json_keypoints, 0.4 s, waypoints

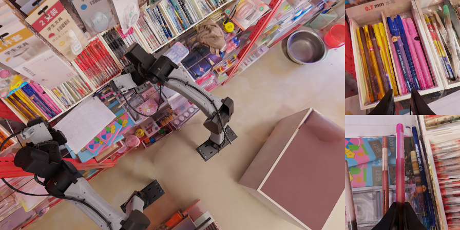R 409 -7 44, 35 63 -69, 92 -10 38, 8. L 428 297 100, 93 -8 -36, -15 -97 -19, 18. Camera 62 7 802, 18 -13 -98, -59 -81 0
{"right": {"points": [366.6, -83.0, 126.4, 396.1, -5.5, 38.6, 421.6, -8.3, 49.1]}, "left": {"points": [316.5, 306.0, 143.6, 425.1, 278.4, 96.8, 430.9, 314.9, 103.8]}}

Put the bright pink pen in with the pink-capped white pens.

{"right": {"points": [337.6, -98.6, 135.7, 399.5, -22.3, 66.2, 415.8, -31.0, 74.0]}, "left": {"points": [317.5, 305.8, 142.8, 426.1, 278.0, 96.1, 431.9, 314.3, 102.9]}}
